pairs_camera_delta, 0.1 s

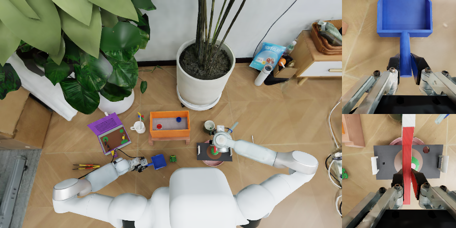R 297 204 1279, 7 22 97, 100 3 -8, 14. L -177 379 1393, 45 21 87, 34 86 -39, 17. Camera 1506, -2 -41 -91

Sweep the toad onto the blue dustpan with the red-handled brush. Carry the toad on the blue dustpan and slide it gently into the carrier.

R: position x=-26 y=+16 z=-3 rotation rx=-1.1 ry=-1.0 rz=-2.2 grip=-14 | L: position x=+2 y=-8 z=+10 rotation rx=+0.0 ry=+2.3 rz=+4.9 grip=-17
